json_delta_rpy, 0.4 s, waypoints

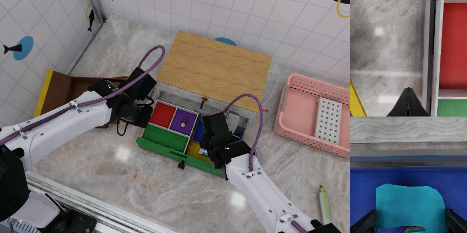R 402 -51 43, 50 4 -86, 2 -100 -4, 57. L 363 208 83, 26 2 -97, 2 -100 -2, 0. Camera 144 0 753, 36 14 -92, 35 -94 0

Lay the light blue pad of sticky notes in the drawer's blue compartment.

{"right": {"position": {"x": -1.2, "y": -2.6, "z": -14.0}, "rotation": {"roll": -2.1, "pitch": 1.1, "yaw": -0.5}, "grip": 0.50}, "left": {"position": {"x": 0.7, "y": -1.9, "z": -12.0}, "rotation": {"roll": -1.0, "pitch": 0.0, "yaw": -0.5}}}
